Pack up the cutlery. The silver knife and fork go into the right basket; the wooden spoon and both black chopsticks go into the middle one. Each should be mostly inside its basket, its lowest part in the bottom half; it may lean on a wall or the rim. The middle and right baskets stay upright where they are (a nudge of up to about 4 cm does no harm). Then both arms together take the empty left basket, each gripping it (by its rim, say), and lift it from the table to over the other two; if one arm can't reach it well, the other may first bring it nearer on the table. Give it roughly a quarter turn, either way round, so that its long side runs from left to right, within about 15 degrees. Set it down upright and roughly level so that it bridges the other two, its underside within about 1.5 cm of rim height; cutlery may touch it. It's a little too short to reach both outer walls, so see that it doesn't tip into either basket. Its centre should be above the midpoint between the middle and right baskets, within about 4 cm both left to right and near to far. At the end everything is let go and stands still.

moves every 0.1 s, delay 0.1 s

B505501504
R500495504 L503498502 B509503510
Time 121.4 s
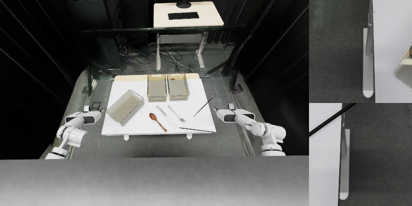C556 R607688369500567574600498501094e609635241 L396688368500567574600498502094e394636239 E500556

R500495504 L503497502 B514504514
R500497503 L501498501 B517505516
R499498502 L501499501 B518506518
L502499501 B518506519
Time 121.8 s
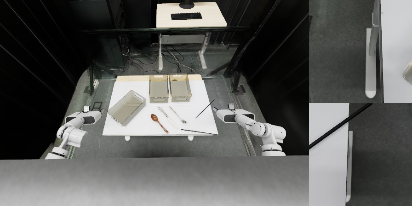C556 R604690364500567574600498501094e606637236 L393690363500567574600498502094e391638234 E500556

B518506519
B518506519
B518506519
B518506519
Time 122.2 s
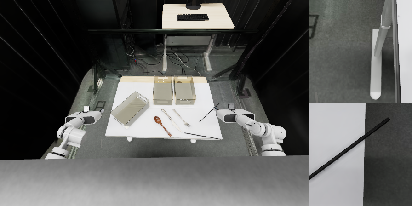C556 R608691370499567574600498503094e612638241 L397691366499567574600498504094e397639237 E500556

B518506519
B518506519
B518506519
B518506519
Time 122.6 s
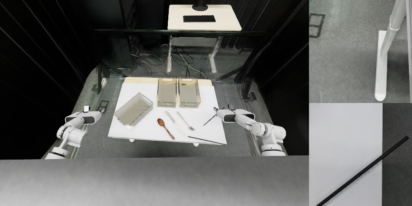C556 R607692369500567574600498501094e608639240 L396692368500567574600498502094e393640239 E500556

B518506519
B518506519
B518506519
B518506519
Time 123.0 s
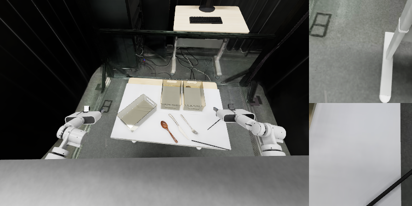C556 R606689370500567574600498501094e608636241 L395689369500567574600498502094e393637240 E500556

B518506519
B518506518
B518506518
B518507519
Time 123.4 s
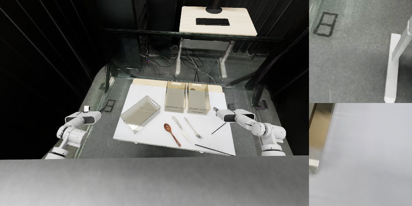C556 R607695366501567574600498501094e609642237 L396694366500567574600498502094e394642237 E500556

B518507519
B518506519
B518506519
B518506519
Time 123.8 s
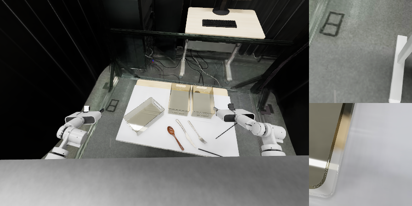C556 R607691369500567574600498502094e609638240 L396691367500567574600498502094e394639238 E500556

B518506519
B518506519
B518506519
B518506519
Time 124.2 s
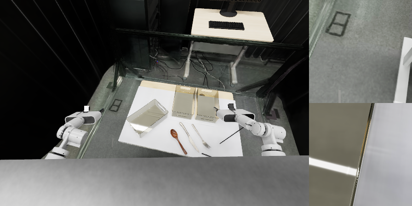C556 R607689368500567574600498501094e609637240 L396689367500567574600498502094e394637238 E500556

B518506519
B518506519
B518506519
B518506519
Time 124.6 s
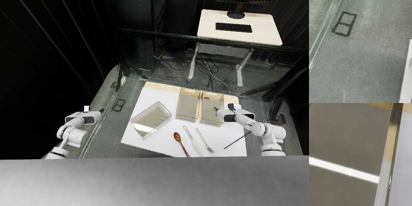C555 R603689370501567574600498501094e605636241 L392689369500567574600498502094e390637241 E500556

B518506519
B514504514
B509503509
hold
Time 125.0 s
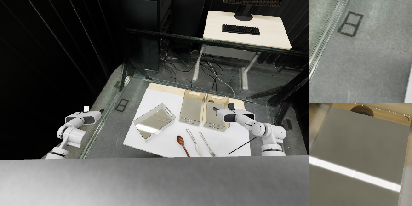C555 R607690369500567574600498501094e609637240 L396689369500567574600498502094e394637240 E500556

hold
hold
hold
hold
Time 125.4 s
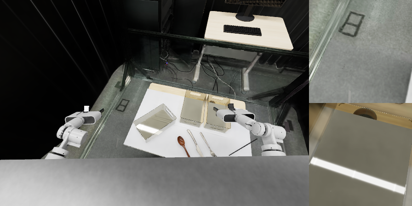C556 R607692368501567574600498501094e607639239 L397692368500567574600498502094e394640239 E500556

R500500493500504501500
R500501487499508502500
R497502471498518504460
R497501458497527505460
R495507451496529506460
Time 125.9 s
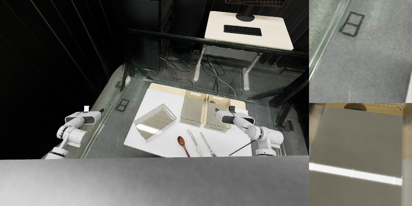C556 R607691360513568572598502481077e592639234 L397692368500567574600498502094e394640239 E500556

R495510451496530506464
R494514451496530506477
R493516451496530506491e454476491
R494518450496530506500e490492486
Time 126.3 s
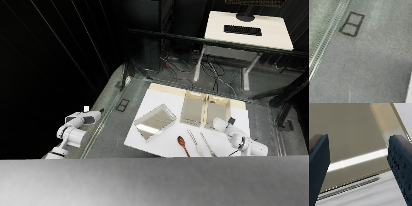C556 R605696340535574557579509440038e558630228 L397692368500567574600498502094e394640239 E500556

R498516451496528504500
R497515452496528504500
R495516452496528505500e503501498
R496516452496528505500e505503501
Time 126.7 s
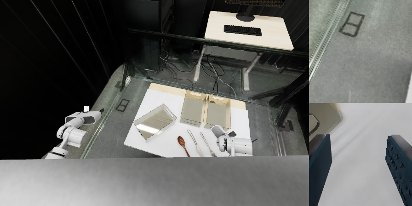C556 R604702319550580534544510411036e554627225 L397692368500567574600498502094e394640239 E500556

R497515452496529505500
R496515453496529506500
R494516452496529506500e504503505
R495515452496529506500e506504504
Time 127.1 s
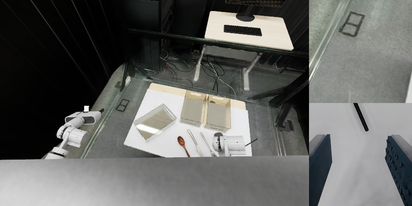C556 R603709298552585506501507400036e554627226 L397692368500567574600498502094e394640239 E500556

R496513453496529505500
R495509460497525505500
R495504467498520504500e508505498
R498502482499511502500e515508495
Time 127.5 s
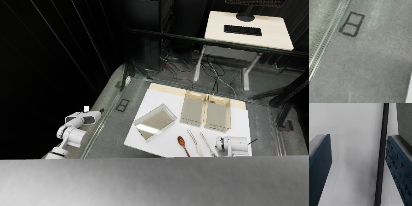C556 R602714281544588484466501406036e554627228 L397692368500567574600498502094e394640239 E500556

R500501495
hold
Re507503499
Re507503499
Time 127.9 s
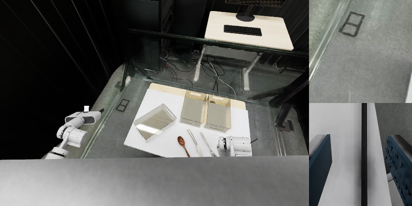C556 R601714277541589480456500410036e558629227 L397692368500567574600498502094e394640239 E500556

hold
hold
hold
R500505499500501500487
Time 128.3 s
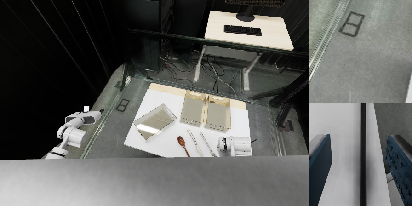C556 R601714277541589480456500410036e560630227 L397692368500567574600498502094e394640239 E500556

R500510497500501500487
R499513497500501500493e521509497
R499513497e526512497
R502509498
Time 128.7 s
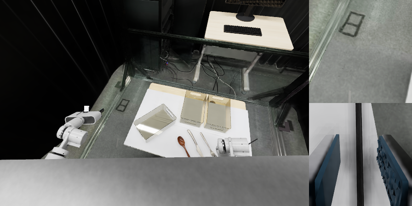C556 R601718275541589479455500411024e563632226 L397692368500567574600498502094e394640239 E500556

R501504500
Re513505500
Re513505500
hold
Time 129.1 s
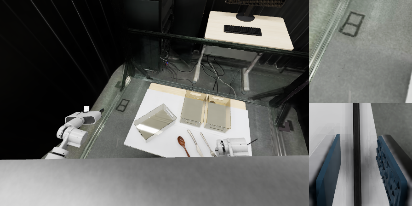C556 R600720275541589479455500411024e568634226 L397692368500567574600498502094e394640239 E500556

hold
R500501499
R500502500
R500502500e519506501
R500502500e523507501
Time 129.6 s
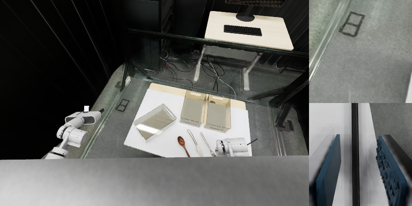C556 R601720275541589479455500411024e569634226 L397692368500567574600498502094e394640239 E500556

R502502500
hold
R500502499
R500502500e514504502
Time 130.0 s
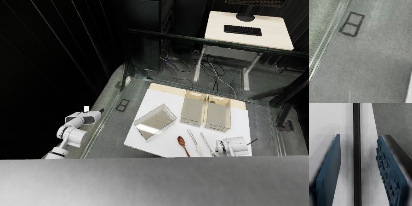C556 R601721275541589479455500411024e575636226 L397692368500567574600498502094e394640239 E500556

R500502500e517504502
R502502500
R500502499
R500500500
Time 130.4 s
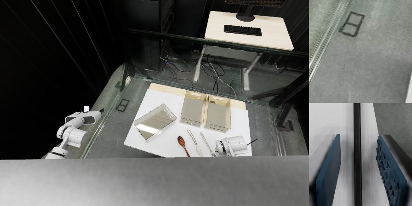C556 R601722275541589479455500411024e579637227 L397692368500567574600498502094e394640239 E500556

R500500500
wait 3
R500499500
R500499500500500500477
R500500500500500500477
R500500499500500500487
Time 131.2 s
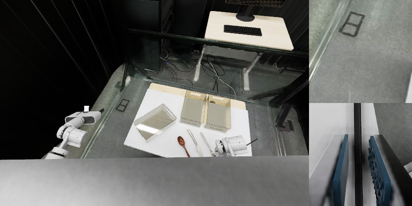C556 R601722275541589479455500411009e579637227 L397692368500567574600498502094e394640239 E500556

hold
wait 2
R500489500
R500478500
R500474500e510502499
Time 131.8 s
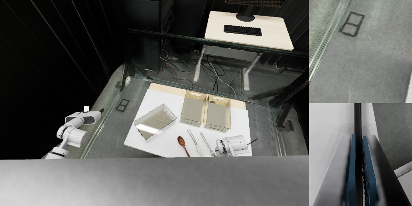C556 R601719276541589479455500411004e579637226 L397692368500567574600498502094e394640239 E500556

R500474500e512502501
R501485500
R500496500
hold
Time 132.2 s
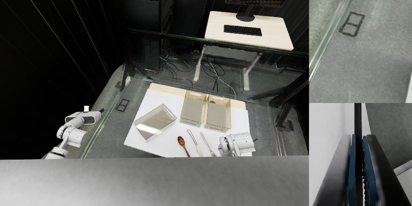C556 R601711275541589480454500411004e582637226 L397692368500567574600498502094e394640239 E500556

hold
R498498507500496500497
R495496514500491500497
R490492532500481500497
R486488547500473500497
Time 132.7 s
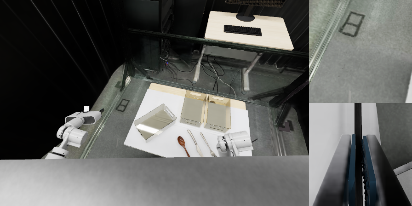C556 R599709280542589484465499406004e583638228 L397692368500567574600498502094e394640239 E500556

R485486553501471500497
R485486553501470500497e514501529
R485486554500470500497e515500530
R484486554500470500497
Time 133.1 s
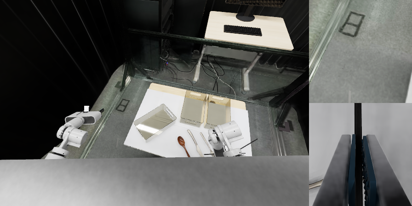C556 R592704301545589502508499400004e587638239 L397692368500567574600498502094e394640239 E500556

R484486554501470500497
R484486554501470500497
R484490553501470500497
R483494553501470500497
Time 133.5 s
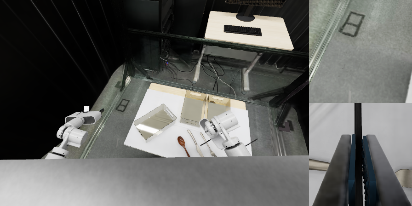C556 R585699324539589522551499414004e592637251 L397692368500567574600498502094e394640239 E500556

R484497553500470500497
R484498553500470500497
R484499553501470500497
R484499553501471500497
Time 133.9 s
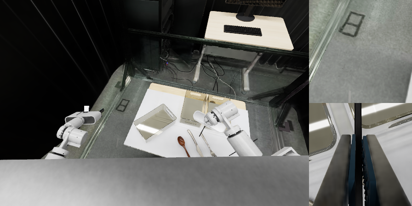C556 R577698346525590537584499446004e600634264 L397692368500567574600498502094e394640239 E500556

R484499553500471500497
R483498553500470500497
R484500551501471501497
R485501549501473501497
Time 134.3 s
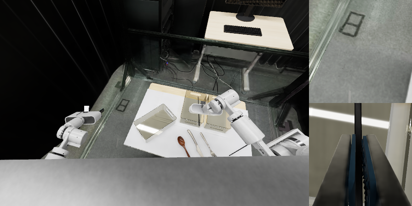C556 R570699365508590543599498484004e605628276 L397692368500567574600498502094e394640239 E500556

R491519531500484501497
R496536515500494501497
R498543504
R498542501
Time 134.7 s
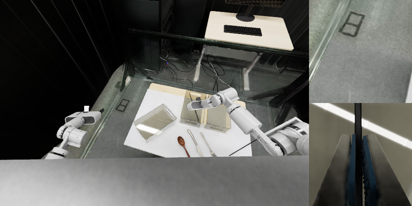C556 R567709379496590544599499511004e604622285 L397692368500567574600498502094e394640239 E500556

R498529500500500500518
R498515500500500500518
R498505501501500500511
hold
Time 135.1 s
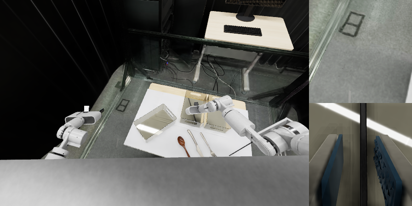C556 R566720379496590544599499511021e599622286 L397692368500567574600498502094e394640239 E500556

hold
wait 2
R500491500
R500483498
R499463478499497500521
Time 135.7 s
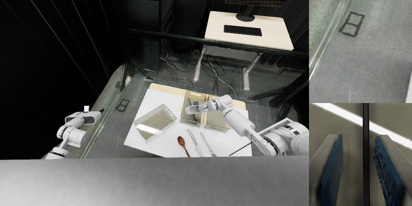C556 R566717379496589545599499511021e601623285 L397692368500567574600498502094e394640239 E500556

R497445460498495500521
R498460440497494499511
R496476431497493499500
R496500427497492499500
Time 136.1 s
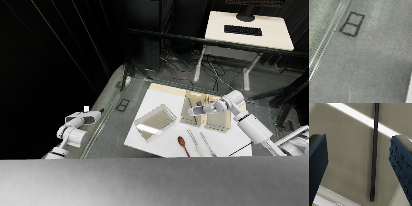C556 R564699361492590543598500518041e614627275 L397692368500567574600498502094e394640239 E500556

R495515429497492499500
R496534432497493499500e513513453
R495544437498494500500e508512452
R497534459498496500500
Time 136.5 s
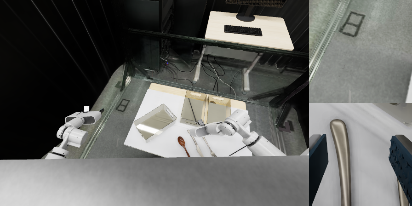C556 R561707332489592538596500529041e623632259 L397692368500567574600498502094e394640239 E500556

R499519483
R500508496
R500502498
hold
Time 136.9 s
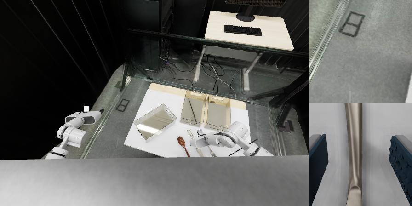C556 R561715324488592536595500531041e624633252 L397692368500567574600498502094e394640239 E500556

hold
R499506500500500500488
R499512500500500500488
R499514500500500500494
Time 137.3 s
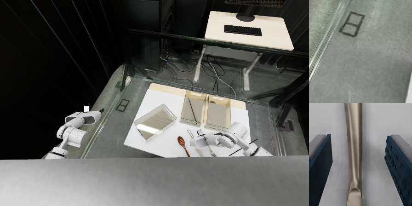C556 R561716325488592537595500531034e623633252 L397692368500567574600498502094e394640239 E500556

R498515501
R498510500
R499505500
R500502500500500499470
